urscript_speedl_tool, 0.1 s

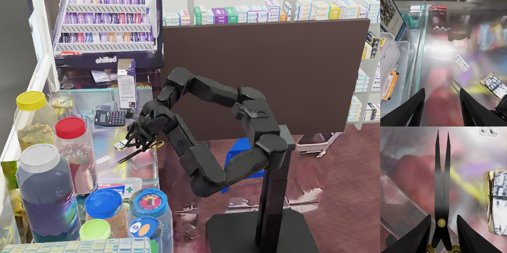R -207 1138 1503, -30 90 -32, -73 1 68, 35. L -238 1018 1388, -77 63 -8, -11 0 99, 47. Base. Camera 1151, 0 56 83, 100 0 0

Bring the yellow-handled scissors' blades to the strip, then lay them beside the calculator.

speedl(in_tool([0.000, 0.000, 0.000, 0.00, 0.00, 0.00]), a=5) # right
rq_move(166) # right
speedl(in_tool([0.000, 0.000, 0.000, 0.00, 0.00, 0.00]), a=5) # left
rq_move(138) # left
set_base([0.000, 0.000, 0.00])
